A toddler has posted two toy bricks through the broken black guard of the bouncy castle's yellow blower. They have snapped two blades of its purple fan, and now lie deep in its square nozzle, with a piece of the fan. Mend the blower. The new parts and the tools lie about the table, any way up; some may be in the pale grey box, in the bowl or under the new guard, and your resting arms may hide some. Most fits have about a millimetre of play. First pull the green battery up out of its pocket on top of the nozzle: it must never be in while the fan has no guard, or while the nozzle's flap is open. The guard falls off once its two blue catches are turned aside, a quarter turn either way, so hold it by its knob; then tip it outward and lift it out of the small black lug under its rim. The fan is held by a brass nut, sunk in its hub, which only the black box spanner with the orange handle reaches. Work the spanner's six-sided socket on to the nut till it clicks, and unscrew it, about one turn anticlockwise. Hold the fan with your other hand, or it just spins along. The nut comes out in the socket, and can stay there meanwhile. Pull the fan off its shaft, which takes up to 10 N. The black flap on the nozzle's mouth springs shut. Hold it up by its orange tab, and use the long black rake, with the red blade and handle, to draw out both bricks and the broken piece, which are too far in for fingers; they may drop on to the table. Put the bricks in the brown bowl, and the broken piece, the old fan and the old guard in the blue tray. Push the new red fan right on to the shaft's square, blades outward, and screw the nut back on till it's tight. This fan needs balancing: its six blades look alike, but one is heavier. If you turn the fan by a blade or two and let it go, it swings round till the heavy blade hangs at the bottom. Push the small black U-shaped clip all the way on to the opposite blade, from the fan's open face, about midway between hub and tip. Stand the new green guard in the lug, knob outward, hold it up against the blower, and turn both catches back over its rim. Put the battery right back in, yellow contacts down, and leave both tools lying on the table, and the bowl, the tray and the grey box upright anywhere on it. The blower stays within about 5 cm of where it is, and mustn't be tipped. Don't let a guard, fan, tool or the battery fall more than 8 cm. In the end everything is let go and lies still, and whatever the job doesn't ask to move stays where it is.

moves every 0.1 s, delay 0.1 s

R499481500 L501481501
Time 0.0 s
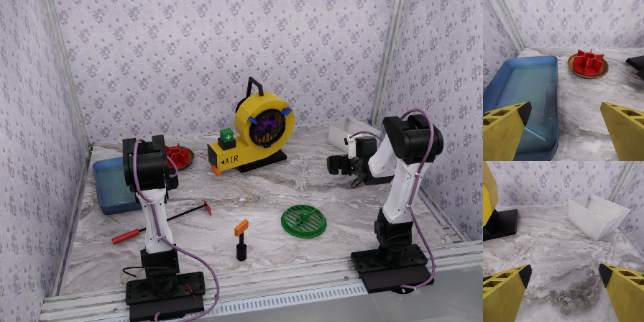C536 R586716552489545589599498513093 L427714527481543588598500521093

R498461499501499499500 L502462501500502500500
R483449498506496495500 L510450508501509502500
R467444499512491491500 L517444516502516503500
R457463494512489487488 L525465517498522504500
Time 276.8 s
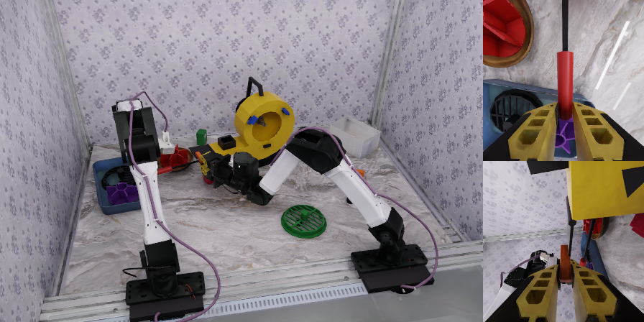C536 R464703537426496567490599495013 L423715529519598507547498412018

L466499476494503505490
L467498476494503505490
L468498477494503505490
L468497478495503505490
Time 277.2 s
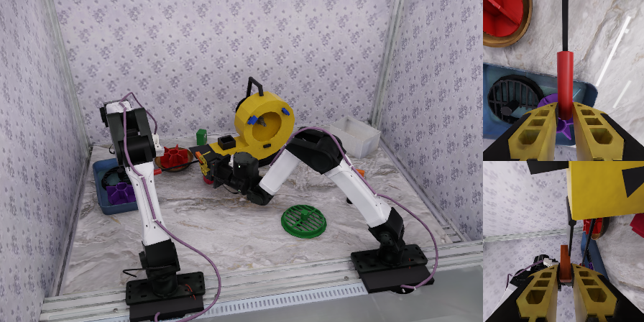C536 R464703537426496567490599495013 L415714525518598507547497412018

L469497478495503504490
L469497479496503503490
L469496480496503502490
L468496480497503502490
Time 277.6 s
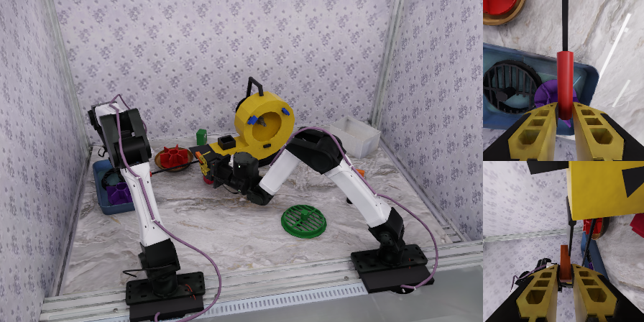C536 R464703537426496567490599495013 L408714521518598506548497412018

L467493481497504502490
L469492481496504502490
L473492482496504502490
L478495483494504502490
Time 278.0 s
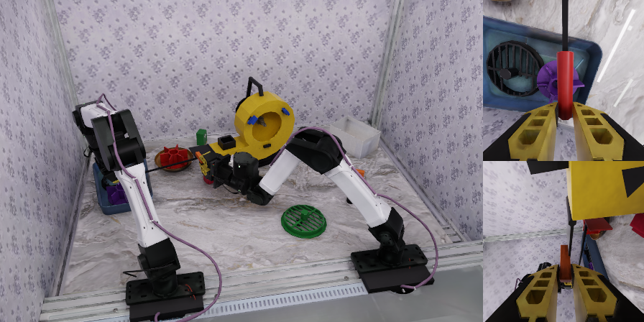C536 R464703537426496567490599495013 L398710518515598509548500413018

L483499483493504501490
L485500485493504501490
L486503486493504500490
L487505485493503500490
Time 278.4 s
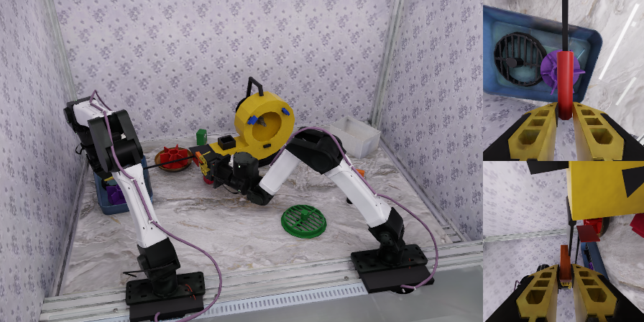C536 R464703537426496567490599495013 L394707516514599509547501412018

L487506486492503499490
L487507486492503499490
L487507487492503500490
L490510487492503499490
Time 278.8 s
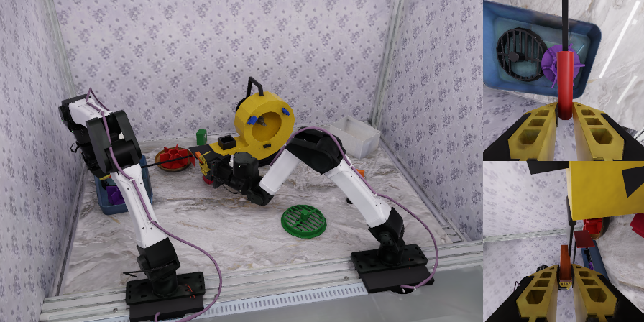C536 R464703537426496567490599495013 L392705514513599509547502412018

L493512488492502499490
L494512490493502499490
L494512491493502499490
L494512491493502498490
L495512491493502498490
L495512491493502499490
L495512491493502499490
L495512491493502499490
L495512491493502499490
L495513491493502499490
L495513491493502499490
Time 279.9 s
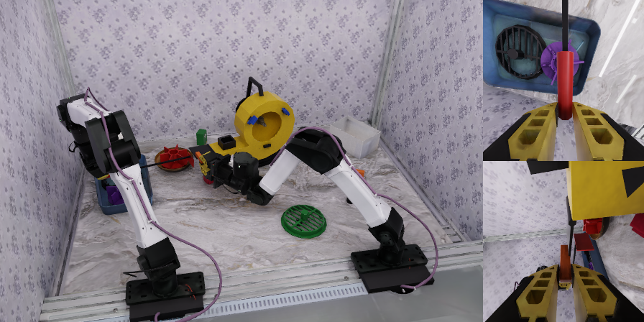C536 R464703537426496567490599495013 L391705513513599508547501411018

L495511492494502498490
L495509493495502499490
L496508494495501499490
L496507494495501499490
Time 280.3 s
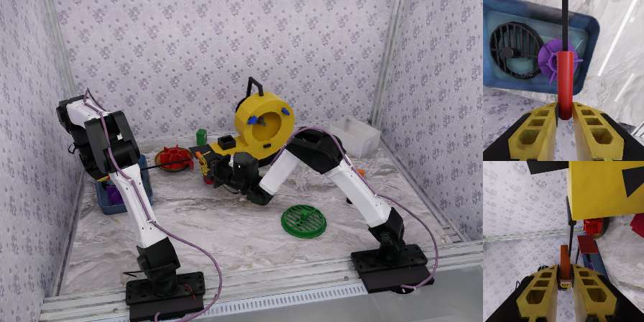C536 R464703537426496567490599495013 L391706513513599506546500411018

L497507494495501499490
L497507494495501499490
L497508494496501499490
L497508495496501499490
L497508495496501499490
L497508495496501499490
L497508495496501499490
L497508495496501499490
L497507495496501499490
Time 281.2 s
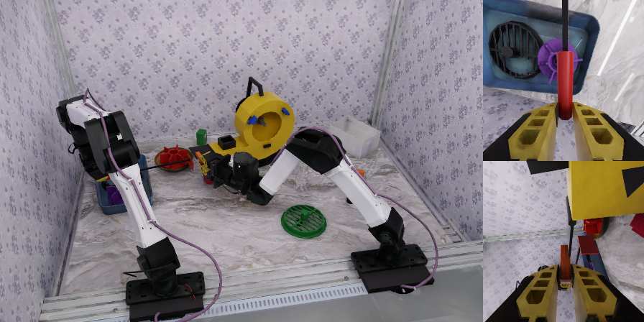C536 R464703537426496567490599495013 L391707513513599505546498411018

L497504496497501499490
L498501497
L499499498
L500499498
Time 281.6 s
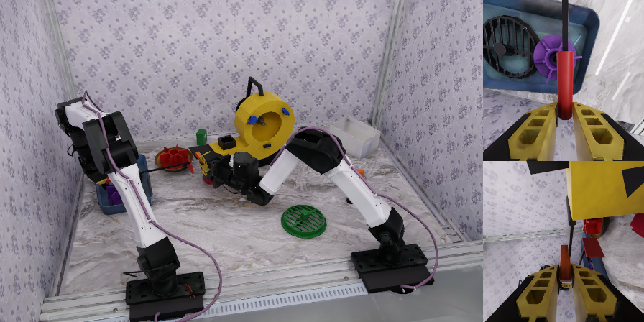C536 R464703537426496567490599495013 L390708512514599503545496411018

hold
L501496499499493500490
L502494499500487500490
L503491500500480500490
L503489500500476500490
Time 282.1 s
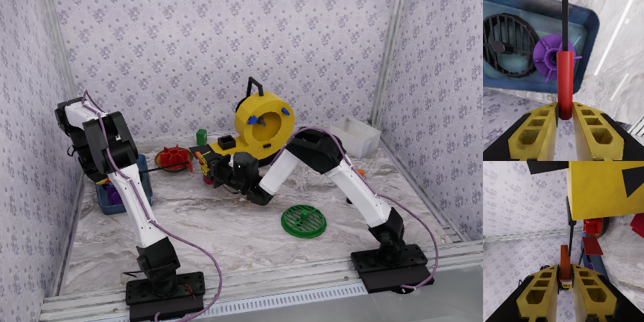C536 R464703537426496567490599495013 L390708511514599502551495414018

L504487500501474500490
L505484500502473500490
L507482501503473500490
L509481502505472500490
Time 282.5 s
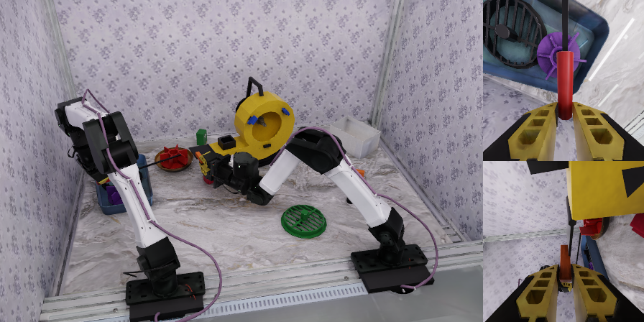C536 R464703537426496567490599495013 L390707511514599503569492428018

L515484507509475497490
L520488513513477495490
L527495524519484493490
L532499535524489491490
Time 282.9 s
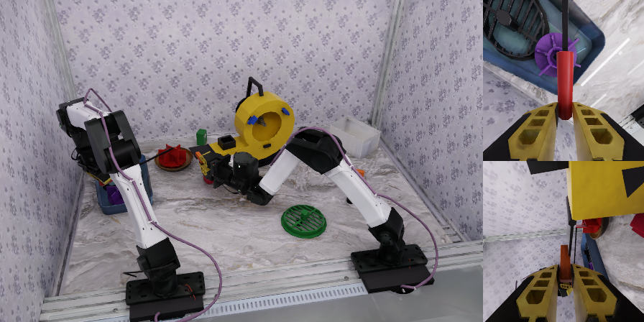C536 R464703537426496567490599495013 L395707508517598506581489443018

L534500542528492490490
L538498547531495489490
L538497547532496489490
L537495546533497488490
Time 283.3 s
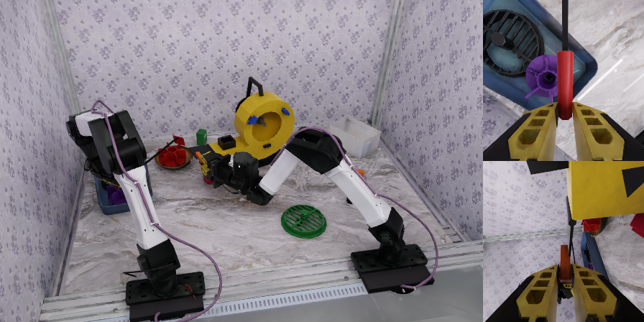C536 R464703537426496567490599495013 L406714514528594522583488446018

L536494547533497488490
L536492547533498488490
L537491547534498488490
L538489547534499488490
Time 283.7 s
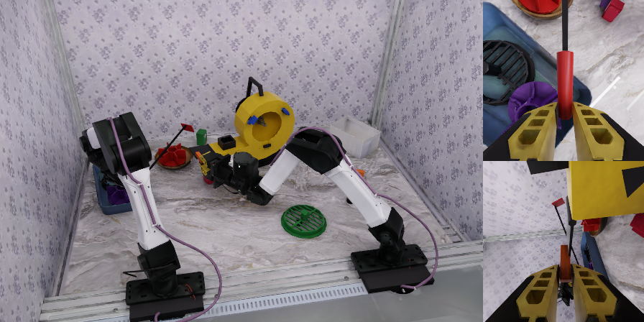C536 R464703537426496567490599495013 L417720520538584539584487447018

L526482540529499492490
L523478540529499493490
L521476538528499493490
L524479534527500492490
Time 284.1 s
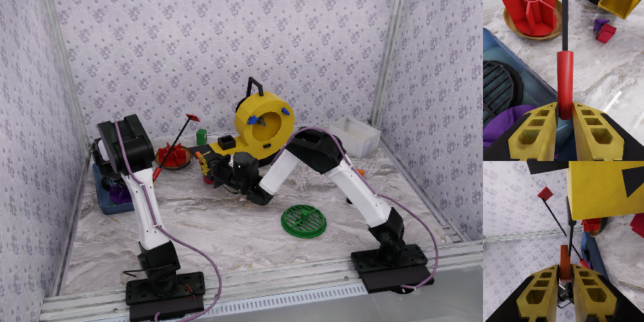C536 R464703537426496567490599495013 L424723527542573553584490447018

L520479528522501494490
L520481524519502494490
L519483521517502494490
L520485519517503494490
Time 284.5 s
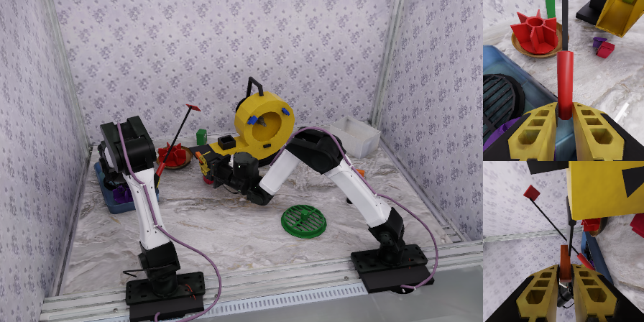C536 R464703537426496567490599495013 L427723532544565562585493448018

L520487516516503494490
L519489514514503494490
L519490513513503494490
L519492513512503494490
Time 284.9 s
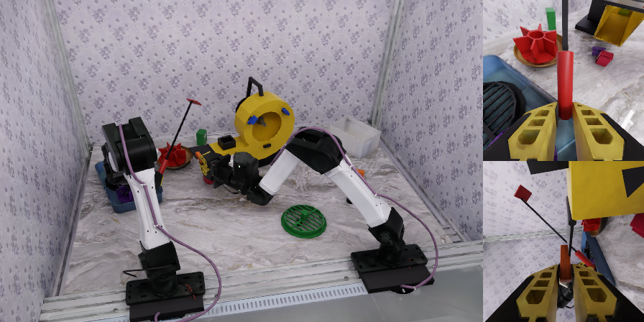C536 R464703537426496567490599495013 L429722534545559567585495448018

L519493511512504494490
L517493509510504495490
L515493506508504496490
L514493505507504496490
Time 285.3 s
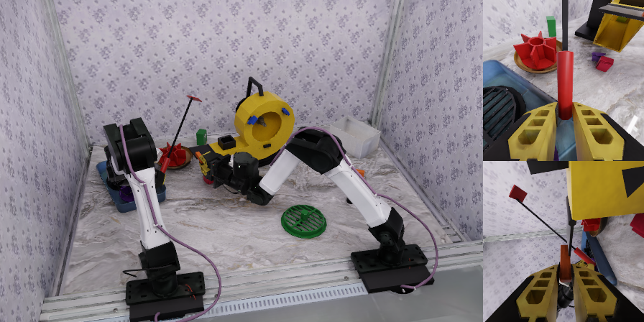C536 R464703537426496567490599495013 L431722536546555570585495448018

L514493504506504497490
L514493503506504497490
L514493503506504497490
L514493503506504497490
L513493503506504497490
L513493503506504497490
L513493503506504497490
L513493503506504497490
L513493503506504497490
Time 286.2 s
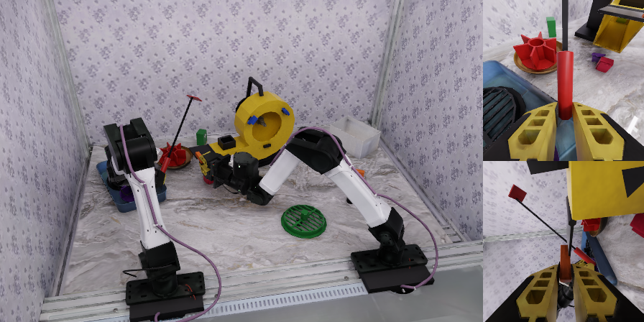C536 R464703537426496567490599495013 L431722537546554570585495448018

L512493503506503497490
L509494503505502498490
L504495503504501499490
L499495503503500500490
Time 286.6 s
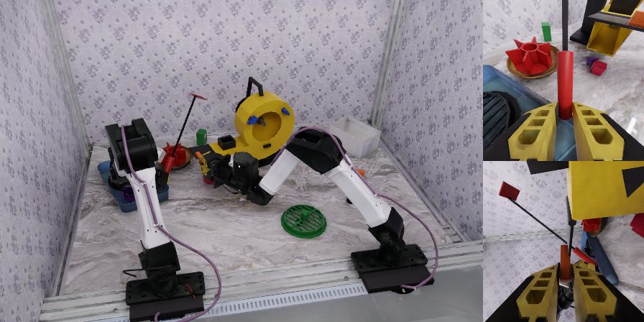C536 R464703537426496567490599495013 L435722537550551570583494445018

L497495503503500501490
L497495503503500501490
L497495503503500501490
L497496503503500501490
L497496504503500501490
L496496504503500501490
L496496504503500501490
L496495504503499502490
L496495504503499502490
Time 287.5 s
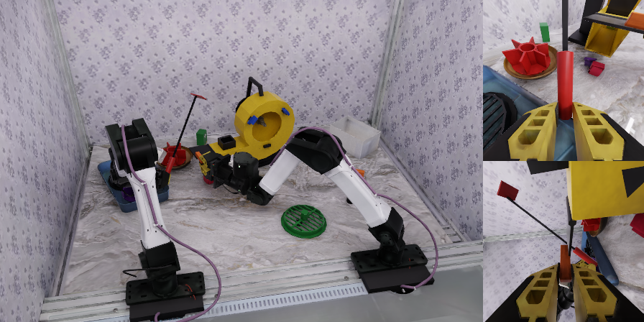C536 R464703537426496567490599495013 L435722536551551570583493445018

L496495504503499502490
L495486489498495507490
L495477475493491511490
L488475463489489515490
L479475460489488517490
L473486462489489516490
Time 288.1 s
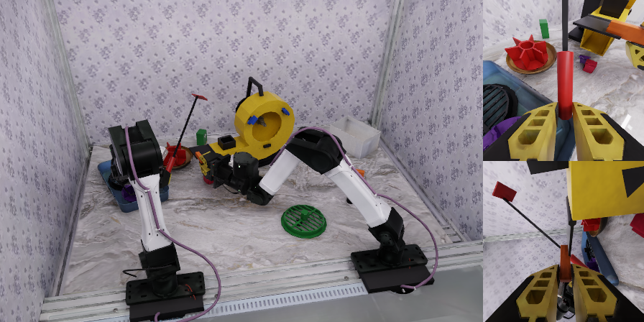C536 R464703537426496567490599495013 L436714529543558569586496450018

L470502456488490515490
L466508454488491514490
L465507453490493514490
L473502466493496512490
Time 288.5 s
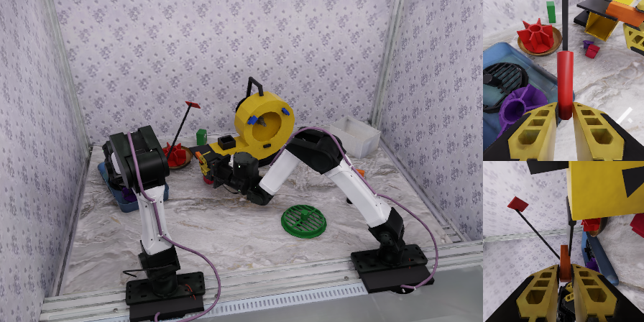C536 R464703537426496567490599495013 L430715518533568565590497457018

L476500465494498512490
L479500462493498512490
L476501454492497512490
L481500463494498511490
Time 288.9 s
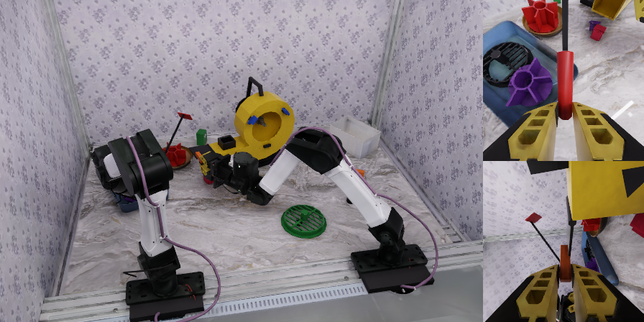C536 R464703537426496567490599495013 L423716506526575561592500461018

L485501461493499510490
L488502457492500509490
L487502449490499509490
L490501460492500508490
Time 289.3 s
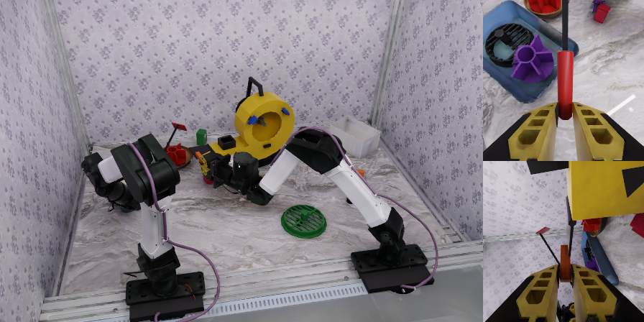C536 R464703537426496567490599495013 L419717495521579558593502464018

L496503458491501507490
L500504454490502506490
L501504446489501506490
L501502457490502506490
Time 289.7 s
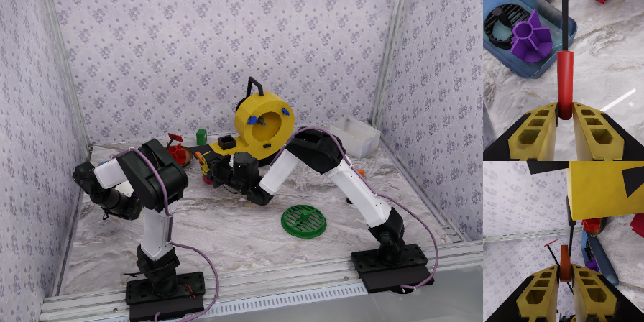C536 R464703537426496567490599495013 L417718484517583553594503465018

L507503457490503504490
L512504454489503503490
L514505446488502502490
L513503457490503502490
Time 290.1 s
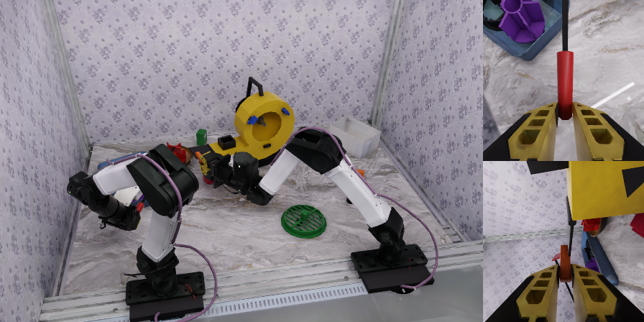C536 R464703537426496567490599495013 L419718475516586549594503465018

L512506473484505502490
L511510485478506502490
L507518490478504502490
L500522491482499502490
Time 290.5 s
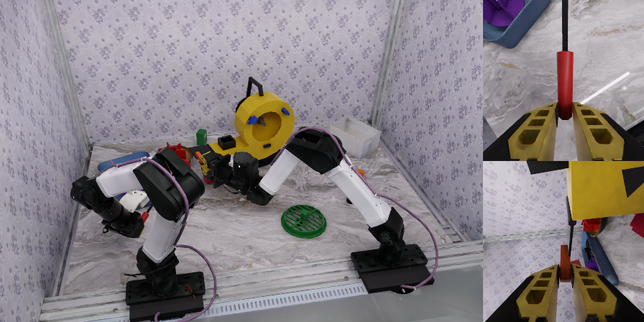C536 R464703537426496567490599495013 L424722470520592534590497457018

L491520492487496504490
L489515495492496506490
L491515495494497506490
L492513495496498505490
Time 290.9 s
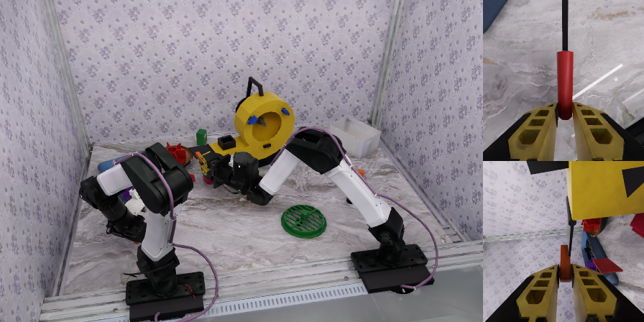C536 R464703537426496567490599495013 L424727469519595527591493459018

L492513494496498505490
L492511495497499505490
L492510495497499505490
L493510495497499504490
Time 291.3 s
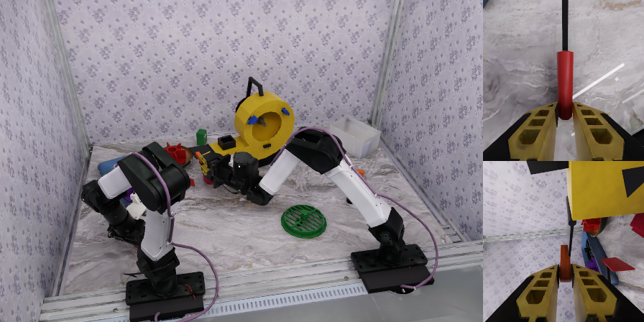C536 R464703537426496567490599495013 L424731469518595526591493460018

L493510495497499504490
L494508495497499504490
L493505495497499504490
L494502495497499504490
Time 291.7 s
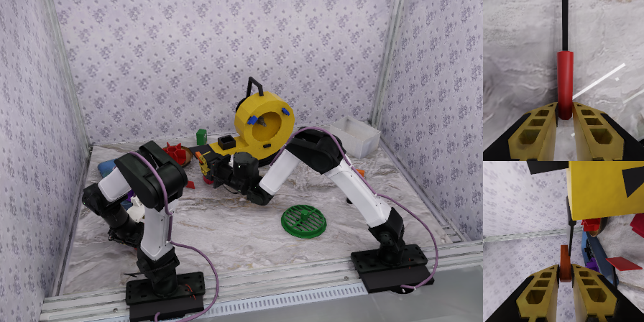C536 R464703537426496567490599495013 L423733469518595526591494460018

L494501494497499504490
L495501494497499504490
L495501494497499504490
L495501494497499504490
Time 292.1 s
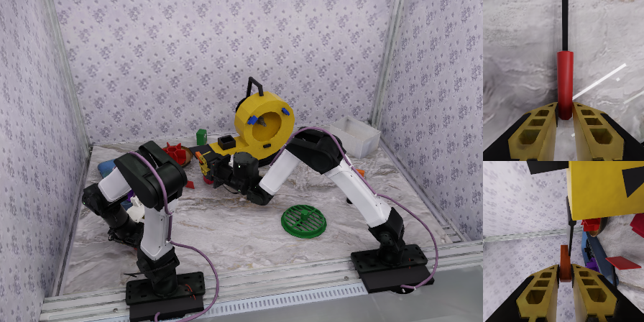C536 R464703537426496567490599495013 L423734469518595526592494460018

L495501494497499503490
L495500494497499503490
L495500494497499503490
L495500494497500503490
L495500494497499503490
L495500494497499503490
L495500494497499503490
L495500494497499503490
L495500494497499503490
L496500494497500503490
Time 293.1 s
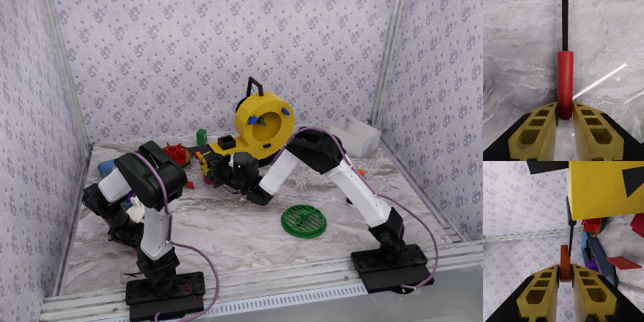C536 R464703537426496567490599495013 L423734469517595526592494460018

L497500496498500503490
L498499497
L498500497
L498499496
L498499497
L498499497
L498500497
L498500496
L498500496
L498500497498500502525
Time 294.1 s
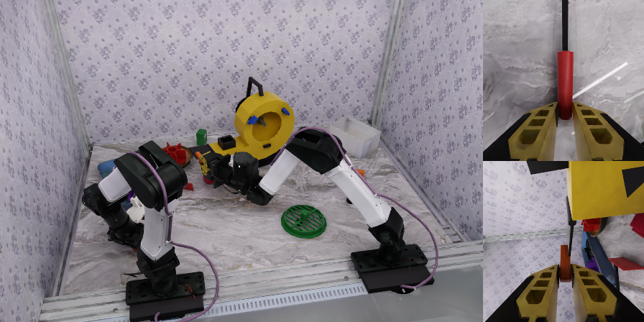C536 R464703537426496567490599495013 L423734469516595525592495461018

L498500497498500502525
L498500497499500502521
L499499497
L499499498
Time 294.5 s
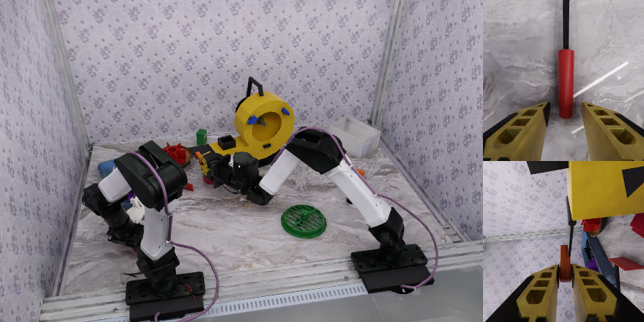C536 R464703537426496567490599495013 L422734468516596524592495461042

L499499498
L499499498
L499495499504500499500
L500490500509500498500
L501489501516501495500
L506489504522503493500
L511491505525504490500
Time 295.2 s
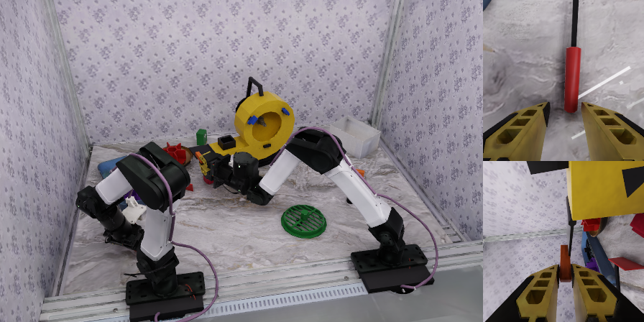C536 R464703537426496567490599495013 L420732467516593534593497465042

L512491508527506490500
L510490511529506491500
L511490512529507491500
L510491511523506494500
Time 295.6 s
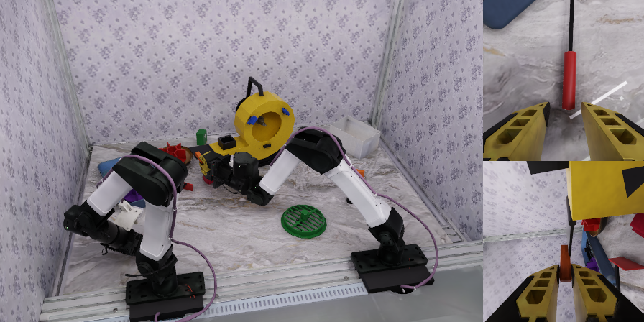C536 R464703537426496567490599495013 L421732467525581553593495464042

L508490511517505498500
L507491509511504500500
L506493506508503499500
L504494505507502499500
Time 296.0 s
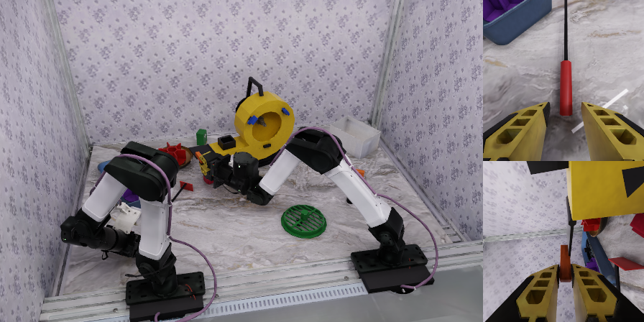C536 R464703537426496567490599495013 L422731469528575560592498461042

L504494504506502499500
L503495504505501499500
L503495503505501499500
L503495503505501498500
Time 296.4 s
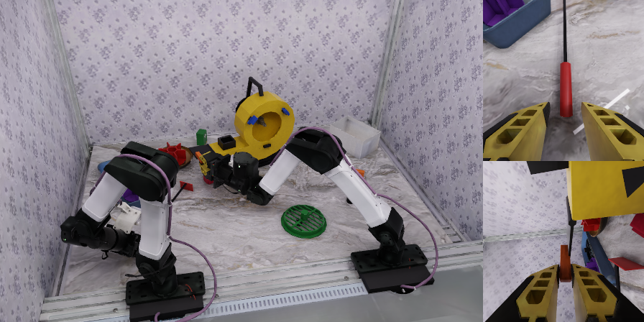C536 R464703537426496567490599495013 L422731469528575560591499460042

L503495503505501498500
L504495503504500498500
L503495504504500498500
L503495504504500498500
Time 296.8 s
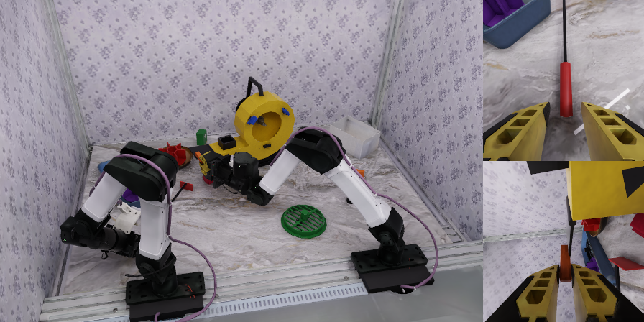C536 R464703537426496567490599495013 L422731469528575560591499459042

L503495503504500498500
L503495503504500498500
L503495504504500498500
L503495504504500498500
L503495503504500498500
L503495503504500498500
L504495503504500498500
L503495504504500498500
L503495504504500498500
L503495503504500498500
L503495503504500498500
L503495504504500498500
L503495504504500498500
L503495503504500498500
L503495503504500498500
L503495504504500498500
L504495503504500498500
L503495503504500498500
L503495503504500498500
L504495503504500498500
L503495504504500498500
L503495504504500498500
L503495503504500498500
L503495503504500498500
L503495504504500498500
L503495504504500498500
L503495503504500498500
L503498503503499498500
L503501502501498498500
L503504501499498499500
L503506500498497498500
L502505500498497499500
L501504499
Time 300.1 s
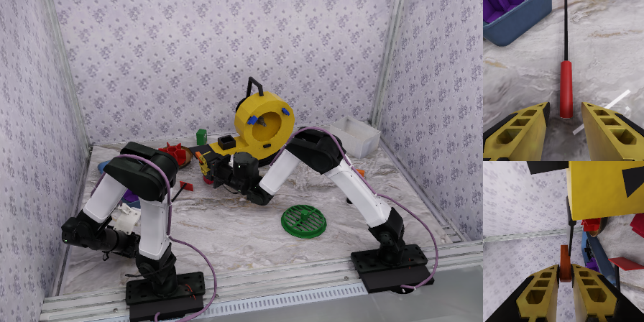C536 R464703537426496567490599495013 L422732469527575561592498462042

L501502499
hold
L502501499
L502501499
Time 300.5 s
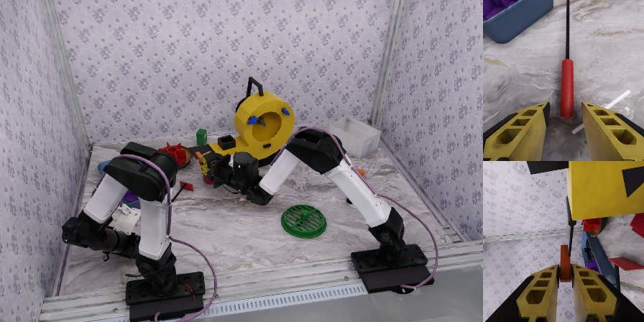C536 R464703537426496567490599495013 L422733469526575560593498463042

L502500499
L503500499
L503500499
L503500499
L503500499
L503500499
L503500499
L502500500
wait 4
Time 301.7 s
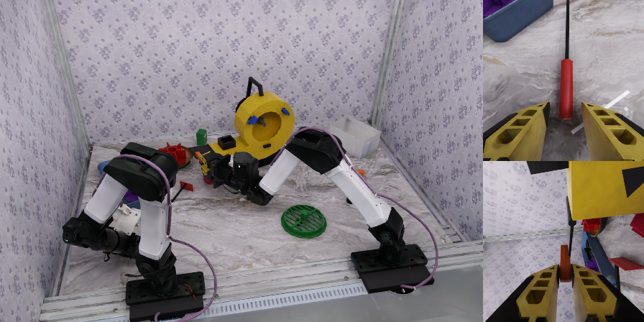C536 R464703537426496567490599495013 L422733469526575560593497463042

L501499500500501500460
L501499500500500500460
L501499500500500500481
L500499500500500500483
